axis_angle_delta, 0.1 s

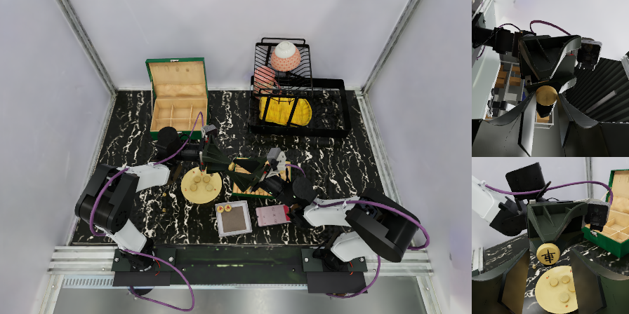R 222 12 236, 47 82 31, 88 -43 -21, 48. L 233 29 233, -10 -100 1, 24 -1 97, 24. Camera -163 -6 950, 51 1 -86, 0 -100 -1

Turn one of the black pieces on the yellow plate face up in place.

right position: -0.1 -0.1 0.3; rotation: 0.69 -0.72 0.00 0.6; gripper: 4.7
left position: 0.0 0.0 0.0; gripper: 1.4
